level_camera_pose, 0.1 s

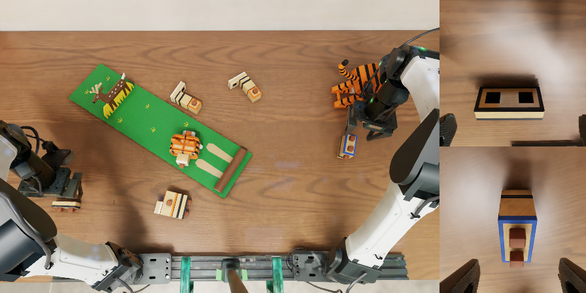R 382 698 276, -8 96 -26, 96 0 -28, 59. L -414 724 117, 1 97 -24, 100 -1 -3, 91. Camera 784, 0 95 33, 100 0 0
R596675319492596474596500472059 L397681279501597476600499497091

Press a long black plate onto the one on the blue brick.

L395680278500597474600499497092
